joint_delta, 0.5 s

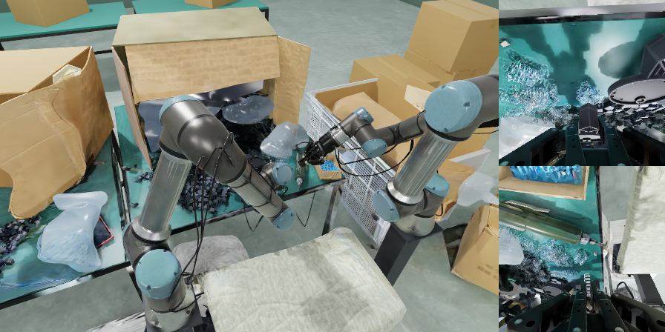R joints 90 -97 147 -153 -46 -75, 344 -157 139, 17 69 -70, -98 18 -6, 10. L joints 10 -63 122 -162 -40 -71, 429 13 75, 78 0 -63, 3 100 3, 32. Camera -512 412 1005, 70 -27 -66, -36 -93 0

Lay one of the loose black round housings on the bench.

R500500500500500500490 L393483551542528391469
